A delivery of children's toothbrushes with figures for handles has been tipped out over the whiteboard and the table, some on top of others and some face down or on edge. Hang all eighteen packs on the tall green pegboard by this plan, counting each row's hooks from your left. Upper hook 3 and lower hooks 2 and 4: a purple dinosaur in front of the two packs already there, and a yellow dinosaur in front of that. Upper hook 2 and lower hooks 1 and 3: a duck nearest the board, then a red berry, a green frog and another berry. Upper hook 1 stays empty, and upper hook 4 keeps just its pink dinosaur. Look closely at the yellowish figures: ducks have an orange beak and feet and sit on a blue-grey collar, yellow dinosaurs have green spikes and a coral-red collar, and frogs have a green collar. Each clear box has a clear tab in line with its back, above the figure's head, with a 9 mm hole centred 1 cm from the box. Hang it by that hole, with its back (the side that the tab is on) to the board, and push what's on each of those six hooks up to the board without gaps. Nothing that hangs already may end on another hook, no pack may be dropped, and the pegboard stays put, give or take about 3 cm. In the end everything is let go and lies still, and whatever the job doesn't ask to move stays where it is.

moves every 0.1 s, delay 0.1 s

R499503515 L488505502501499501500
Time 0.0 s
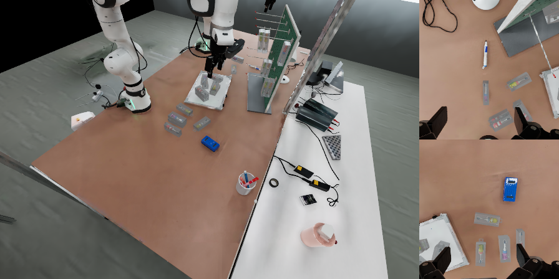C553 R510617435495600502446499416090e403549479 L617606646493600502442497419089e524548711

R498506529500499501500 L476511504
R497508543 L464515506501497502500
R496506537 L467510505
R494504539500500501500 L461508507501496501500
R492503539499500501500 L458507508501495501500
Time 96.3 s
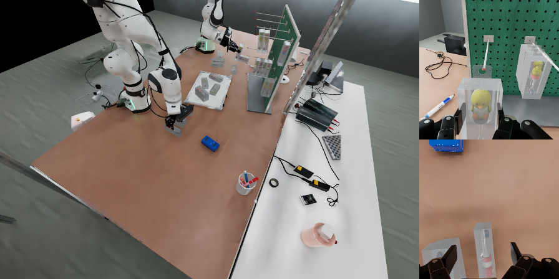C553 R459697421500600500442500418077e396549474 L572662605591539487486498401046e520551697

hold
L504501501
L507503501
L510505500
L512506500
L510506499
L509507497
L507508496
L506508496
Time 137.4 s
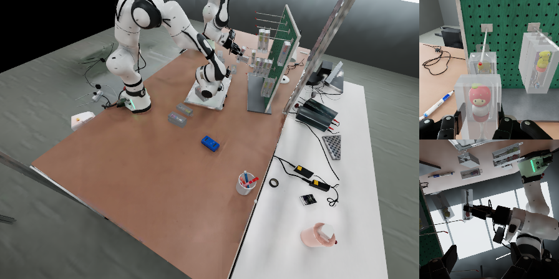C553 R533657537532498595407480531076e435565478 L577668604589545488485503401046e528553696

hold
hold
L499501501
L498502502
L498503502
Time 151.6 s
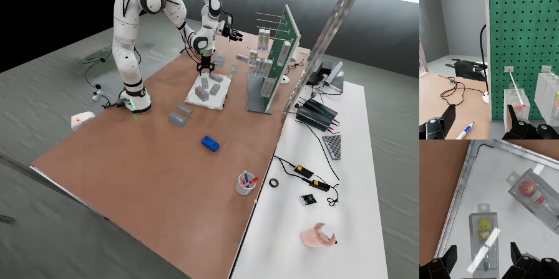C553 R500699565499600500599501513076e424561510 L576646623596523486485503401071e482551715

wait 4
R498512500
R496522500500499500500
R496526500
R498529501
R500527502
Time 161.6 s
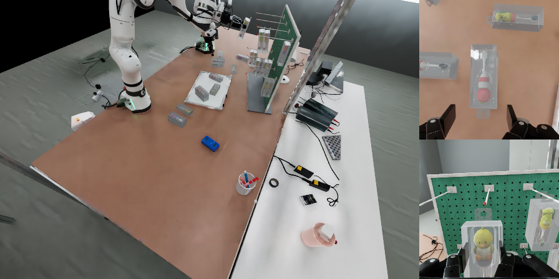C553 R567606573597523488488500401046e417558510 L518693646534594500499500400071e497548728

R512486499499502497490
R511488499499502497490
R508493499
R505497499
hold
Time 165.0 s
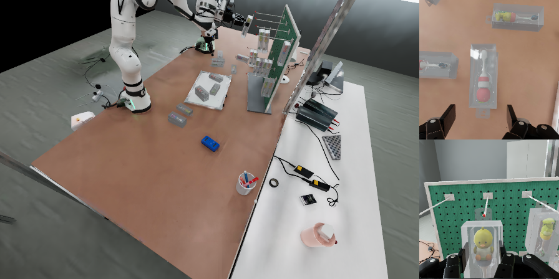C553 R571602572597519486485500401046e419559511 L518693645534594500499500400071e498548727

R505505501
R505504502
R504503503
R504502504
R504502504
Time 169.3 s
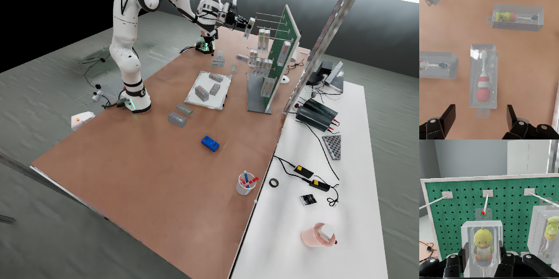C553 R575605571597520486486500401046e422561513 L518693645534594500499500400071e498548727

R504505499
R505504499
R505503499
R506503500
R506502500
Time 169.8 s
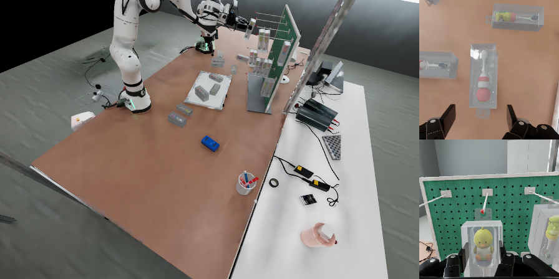C553 R577607571597520486486500401046e424562513 L518693645534594500499500400071e498548727

R507501500
R505500500
R503500500
hold
hold
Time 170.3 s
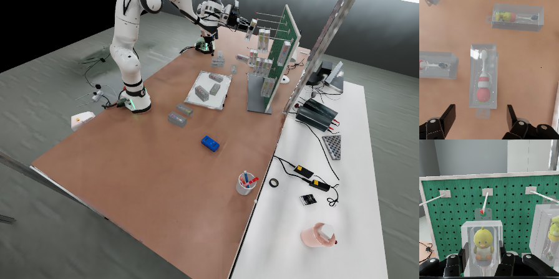C553 R579607571597520486486500401046e425563514 L518693645534594500499500400071e498547727

hold
R512499499499500497490 L503514501500499500500
R525499497498500493490 L506528502500498500500
R537501495498501487490 L510541502
R543504495497501484490 L508548502501498503500
R535505497498501486490 L502542502502498505500
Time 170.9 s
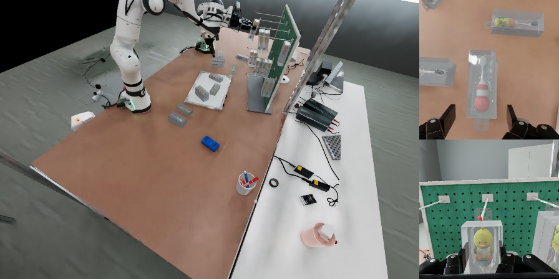C553 R585606569598512487487499401046e428566515 L522698646539592498499499400071e499547721

R523502500499502490490 L497532499502498506500
R511498503500502494490 L495523495501498505500
R503497502500502497527 L495513493499499504500
R499497501500501498527 L494507494499499503500
R498497500500501498527 L494503495
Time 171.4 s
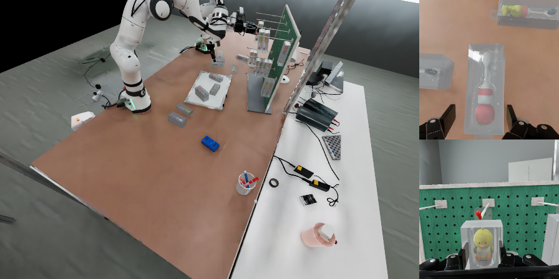C553 R592608569599503487487499401050e434572519 L524708647536593502502502400071e508548705

R498497500500502499519 L495502496
R498497499500502499506 L495501497
R498498500 L495501498
R498499501 L496502498
L497501499
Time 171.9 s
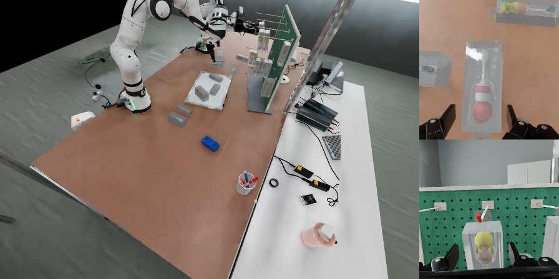C553 R592607569599501486486499401072e434572519 L523708646535594501502501400071e509548704

L499501500
R499502498
R499502498
R499502498
R492502499
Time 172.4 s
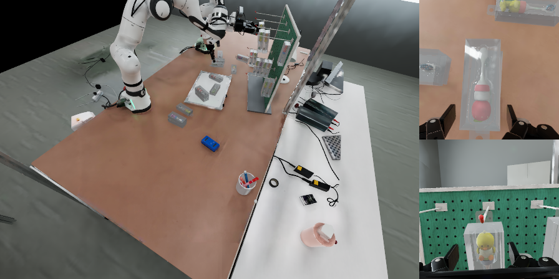C553 R592607569599501486486499401072e433572519 L522708646534594501502500400071e509548704

R487502500
R483502500
R480501500
R479499498
R479498497
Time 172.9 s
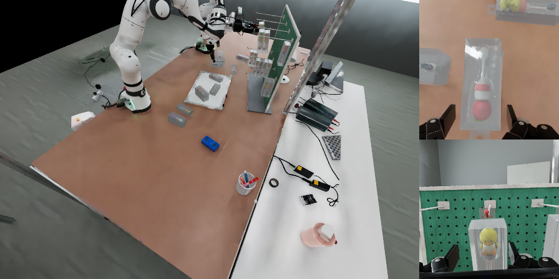C553 R590608571599501485485498401072e433572520 L522709646534594501502500400071e509548704

R479498495
R480498495
R481499495
R484498495
R486498495
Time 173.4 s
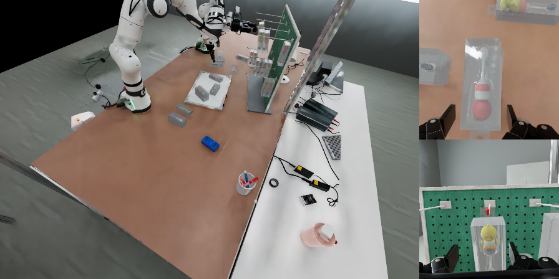C553 R586608571599501485485499401072e430570519 L522709646534594501502500400071e509548704

R489498495
R490498495
R491498496 L500500500500501500460
R491498496 L500500500500501500460
R492498497 L500500500500501500460
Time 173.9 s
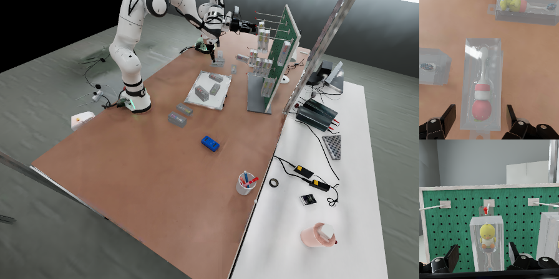C553 R585608571599502485485499401072e429568519 L522709646534594501502500400063e509548704

R494498498 L500500500500501500460
R496498499 L500500500500501500460
L500500500500501500460
L500500500500501500460
R502500501
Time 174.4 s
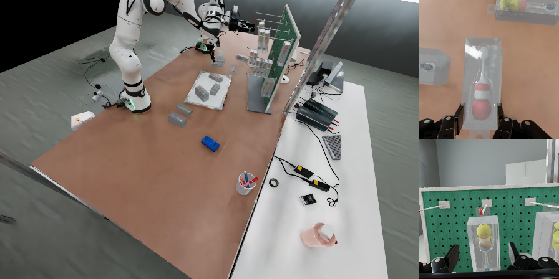C553 R583607570599502485485499401072e427566517 L522709646534594501502500400046e509548704

R502500501
R502500501
R502501501
R502501501
R502501501
R502501501
R502501501
R502501501
R502501501
R502501501
R502501501
R502501501
R502500501
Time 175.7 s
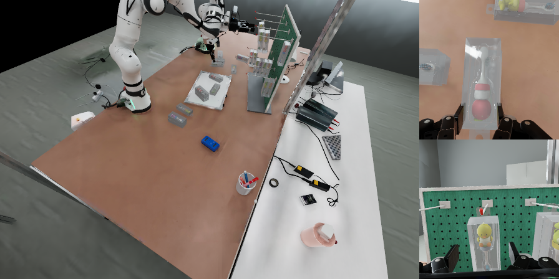C553 R583608570599502485485499401072e427566517 L522709646534594501501500400046e509548704

R502499501
R502498501
R502498501
R502498501
R502499501
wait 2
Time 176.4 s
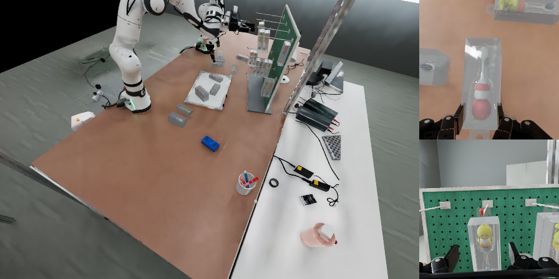C553 R583607570599502485485499401072e427567518 L522709646534594501501500400046e509548704

hold
hold
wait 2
R486501503499499497506
R471503507498497495506
R457505510497497493505
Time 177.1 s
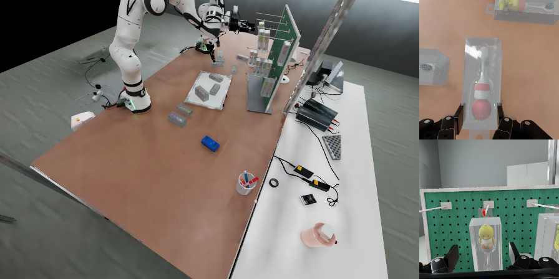C553 R583607571599500486486499401076e427567518 L522709646534594501501500400046e509548704

R457506506498498495500
R449505504497497493500 L500490501
R445503502497496491500 L500481501
R440504500496496489500 L500471501
R449504497497497493500 L503471500
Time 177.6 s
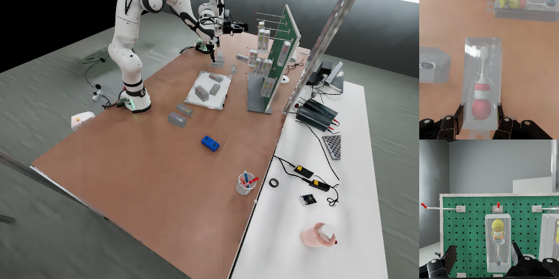C553 R572609577599488491490496401078e423564519 L521708646531595503501503400046e508548705

R447505497497497493500 L507463492497500497490
R446504497497496492500 L509457484497499497490
R442505497496496490500 L509452478497499499490
R450505495497497493500 L507459480
R449506495497497493500 L505458477498499502490
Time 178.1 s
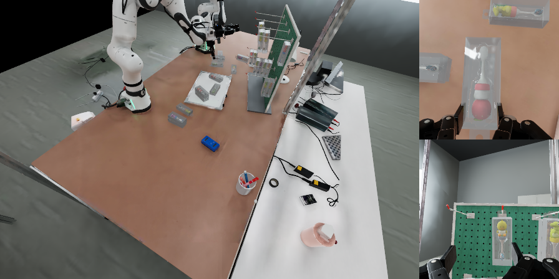C553 R557612581597475496494493400078e417561519 L521698642530595501500501400046e502547716

R447504495497496493500 L502458475499499505490
R442504495496496492500 L501455471500499508490
R451503493497497494500 L500462476500500507490
R449504493497496494500 L499461476501500508490
R448503493497496494500 L496460476501500510490
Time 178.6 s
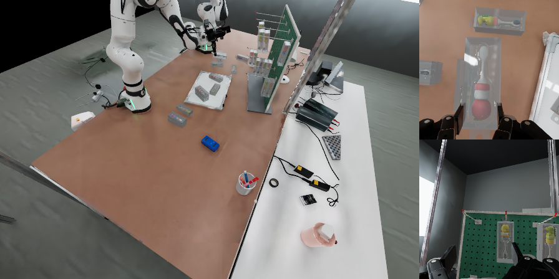C553 R543615584594465501497489401078e413560520 L523687634523597500500500400046e502547723

R444504493496496493500 L495456474502500512490
R453503491497497495500 L494462478501500510490
R451504492497496494500 L493460478501500511490
R449503492497496494500 L491458477502500513490
R444503492496496493500 L490454475502500516490
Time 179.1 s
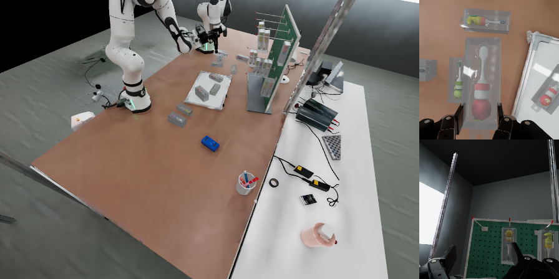C553 R528617586590457506500486401078e411559521 L524677626512599501499501400046e504547724

R453502491497497495500 L491461479502500513490
R453500492497496494500 L490460477501500514490
R453498492498496494500 L487459475501500515490
R449497493498496493500 L485455472502500518490
R460498491498497495500e493493490 L486452469501500519490
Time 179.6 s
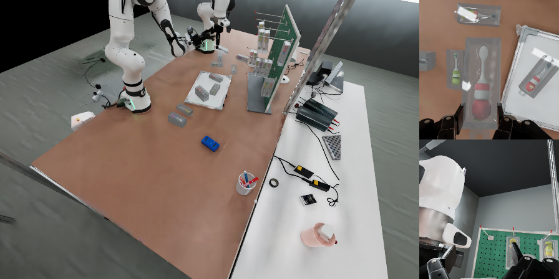C553 R514619588585449511504484401078e408559522 L523664619498600502499502400046e506547724

R472498489498498497500e495493488 L486451466501500519490
R486498486 L486452465500500519490
R494496484 L485453465499500519490
R496496484 L484452465498500519490
R494496485 L484451466497500519490
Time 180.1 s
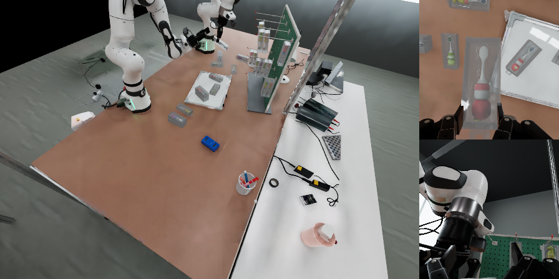C553 R507619589583446514506484402078e408559522 L522648611480598501501501400046e509547722

R493497487 L484450467495500518490
R493497491 L484448468494500518490
R495497495 L484448469493501517490
R498498498 L484446470493501517490
L485446469492501516490
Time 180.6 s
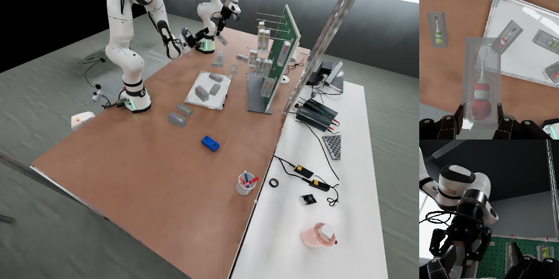C553 R505618586583446514506483402078e407557520 L520632602463593493503494400046e511547719

R502502502 L485448470492502515490
R503503503 L487459475494502512490
R503503503 L487464478495502512490
R503503503 L487468479496503511490
R503503503 L487469480496503511490
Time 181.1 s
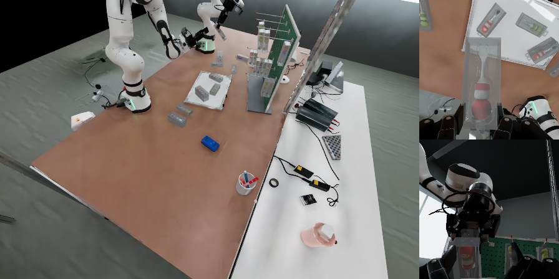C553 R504618585583446514505482402078e406557519 L519619596453587486506487401046e512547718

R503503503 L488471481497503510490
R503503503 L489473483497503509490
R503503503 L489475484497503508490
R503502503e507502499 L489477485497503508490
R502502502e507502499 L489477486497503508490
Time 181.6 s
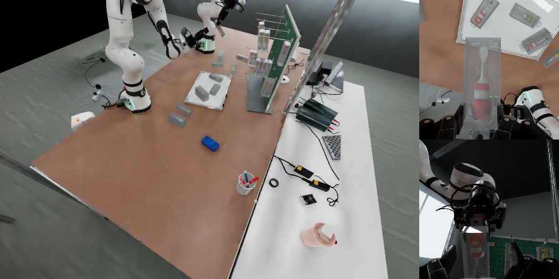C553 R504618586583446515505482402078e406557519 L518613592448584484507485401046e513547716

R503501502 L489477487497503508490
R502501500 L489478487498503507490
L490481489498503506490
R498500501 L490483490498503506490
R498499501 L490485491498503506490
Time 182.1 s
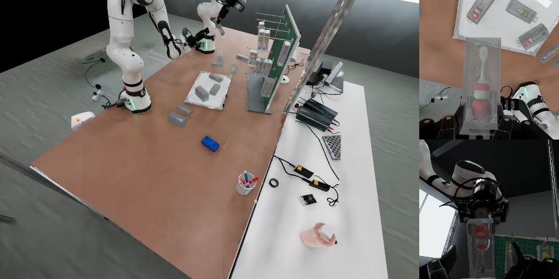C553 R506619586583447514505482402078e408557519 L518610591445582482507484402046e514547715

R498498500 L490486491499503505490
R499498499 L490486491499503505490
R499498498 L490486491499503505490
R499499498 L492488492499502504490
L495493494499502502490
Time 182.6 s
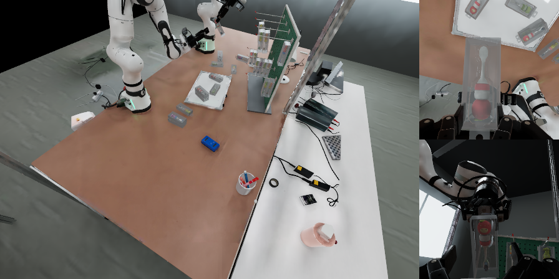C553 R505618586583446514505482402078e408557519 L516608590443580483506483402046e514547713

L497497497
hold
hold
hold
L501500502
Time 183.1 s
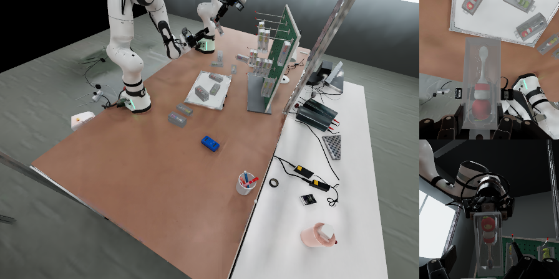C553 R505618586583446514505482402078e408557519 L515607588441579483504483402046e514547711

L501500502
L501500502
hold
L499500502
L499500502
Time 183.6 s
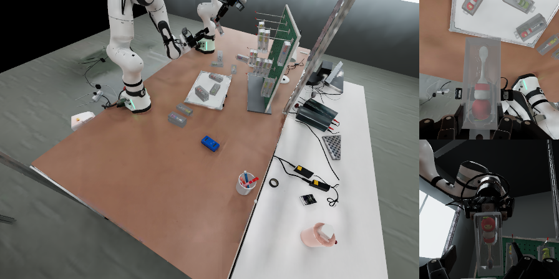C553 R505618586583446514505482402078e408557519 L515607588441579483505483402046e514547712

L499500502
L500500502
hold
L500500502
L500500502
L500500502
L499500502
L499500502
R513489500 L500500502
R527480501 L500500502
R537472504
R545468507
R538472508
R529478509
R517486508
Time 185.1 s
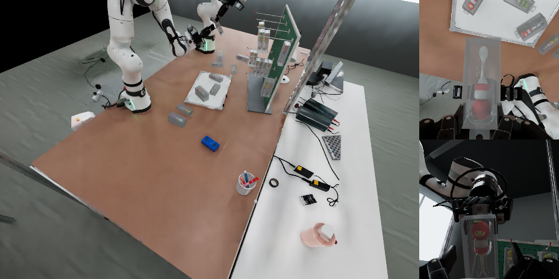C553 R516611586582445513504483402078e410557517 L515607589441579483505483402046e514547712

R509492508
R506494507
R505495506
R505495506
R505495506
R505494505
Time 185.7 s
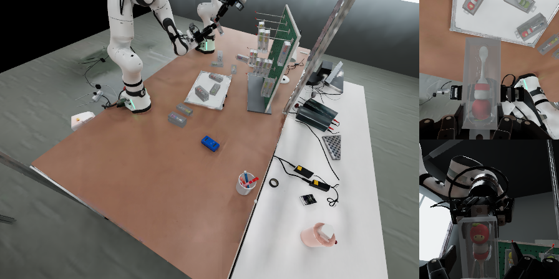C553 R518610587583445513504483402078e410557516 L515607589441579483505483402046e514547712

R503494503
R501496502500500500460
R499499501500500500460
R498501501500500500460
R498502501500500500460
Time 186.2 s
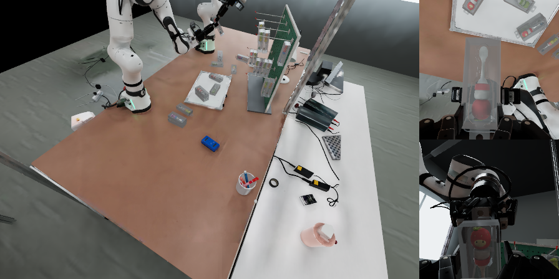C553 R520608588583446514505482402053e409556515 L515607589441579483505482402046e514547712

R499500500500500500460
R499500499500500500460
R499500499500500500460
R499500499500500500460
hold
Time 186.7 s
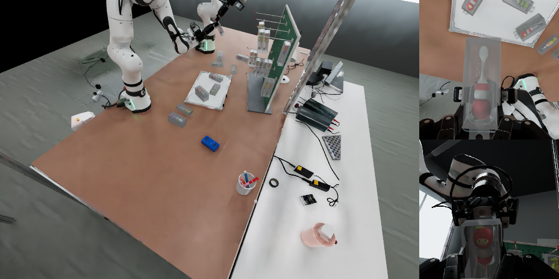C553 R519609588583446515505482402046e409556516 L515606588441579483505482402046e514547712

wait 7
L499501500500500500530
L499501500500500500530
L499501500500500500530
L500500499500500500523
L501498498500500500511
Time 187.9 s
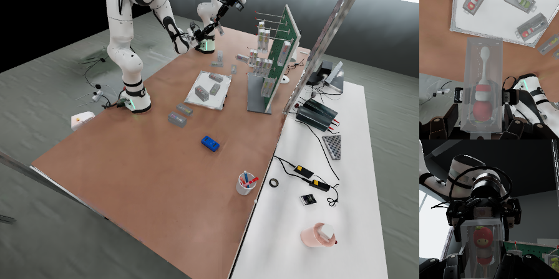C553 R519609588583446515505482402046e409556516 L515607589441579483505483402071e514547712

L501497498
L501497498
L501497498
L501497498
L501497498
L501497498
L501498499
L508489501
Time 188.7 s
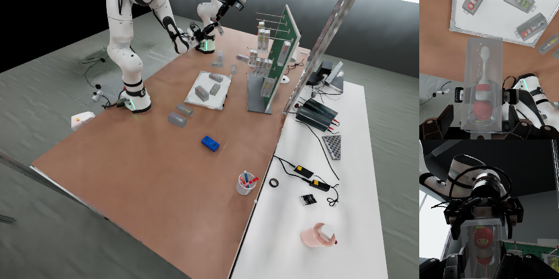C553 R519609588583447515505481402046e409556515 L515607589441579483505482402076e514547712

L515480504
R493505499 L523470507
R486510497 L530464508
R484510497 L527471507
R499507495501503505490 L528481516
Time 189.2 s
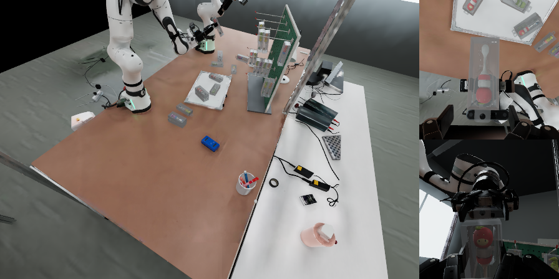C553 R518610587583447515506481402046e409556515 L520597591440578482505481402076e515547713

R516503492503505510490 L528492525503500499500
R523500492503506512490 L525499527504500498500
R535495493503507515490 L524503535503501497500
R545491493502508516490 L522505541503502497500
R548491494502507516490 L519505543502502497500
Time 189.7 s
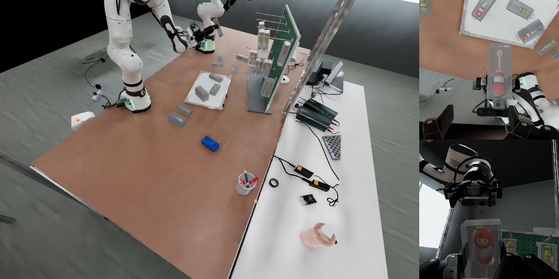C553 R521611585589456511503483402046e407555513 L529594597440579484505484401076e516547714

R550490494503507516490 L518506548
R551491494504507517490 L517508552499500498500
R545494496504507516490 L513508550
R544493496505507516490 L513506553498500499500
R543494496506506517490 L513505555497500500500
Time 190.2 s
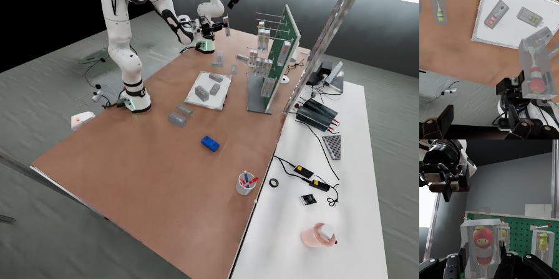C553 R537607581596474502499486401046e407553509 L537594610441579485505485401076e515547720

R540495497506506515490 L512504550
R542492495507506517490 L507505537
R545492494508506519490 L501506524
R547491493510506521490 L497507515
R547490493510506521490 L496508511
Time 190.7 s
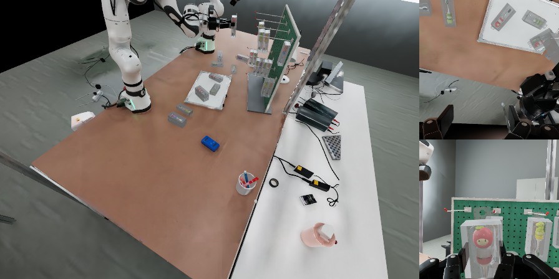C553 R549604576600495493493494400046e408553507 L542593622440578482506482402076e512547728

R537494498508504515490 L496507508
R535498501506503513490 L497504505
R532505504504503512490 L499501503
R533508505503503512490
R533508506503503510490 L503499499
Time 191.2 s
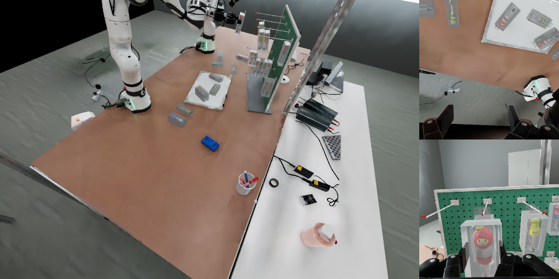C553 R558599571598514487487501401046e410553505 L540595625440579484504483402076e511547730

R531508506502502509490 L503499498
R528509507502501506490 L502500498
R526510508501500504490 L501500498
R525512508
R524513507
